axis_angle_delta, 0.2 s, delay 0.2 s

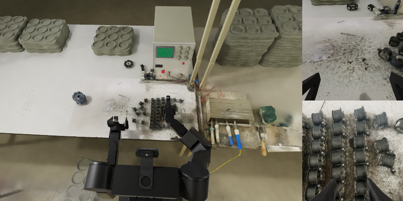R 541 -121 80, 54 -1 -84, 3 -100 3, 41. L 453 233 93, 95 1 -32, 0 -100 -2, 99. Camera -95 -35 1268, 51 3 -86, 3 -100 -1

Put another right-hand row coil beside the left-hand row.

right position: 1.4 -7.4 -1.5; rotation: 0.25 -0.44 -0.86 3.4; gripper: 4.3
